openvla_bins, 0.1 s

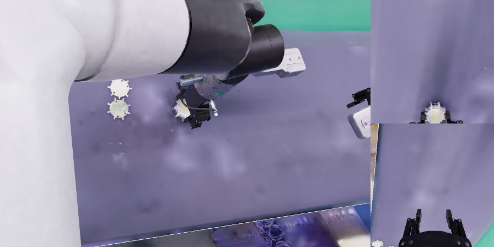R 343 -14 749, -28 25 93, -43 -90 11, 50. L 3 -32 729, -28 24 93, 31 94 -15, 40. Camera 697, 28 -25 -93

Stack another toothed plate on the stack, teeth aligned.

128 128 128 128 128 128 179 127 129 128 128 128 128 121
